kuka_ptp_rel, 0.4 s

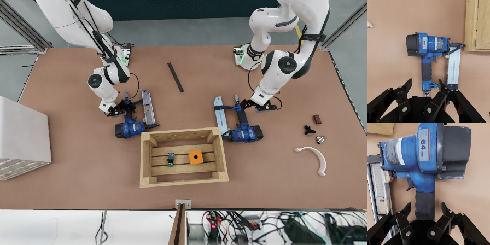R joints 13 13 6 -149 10 167 -4, 428 -370 26, 6 7 -100, 26 -97 -6, 88. L joints -6 -3 -10 -145 0 146 -20, 459 404 146, 7 -2 -100, 7 -100 3, 78. Camera 824 27 937, -34 -2 -94, 0 100 -2

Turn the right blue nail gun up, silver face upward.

R: PTP_REL {A1 -0.61, A2 0.19, A3 0.49, A4 0.14, A5 -0.36, A6 0.00, A7 0.35}
R: GRIP(44.2)
L: PTP_REL {A1 0.23, A2 0.19, A3 -0.21, A4 0.01, A5 0.05, A6 0.16, A7 -0.02}
L: GRIP(78.6)
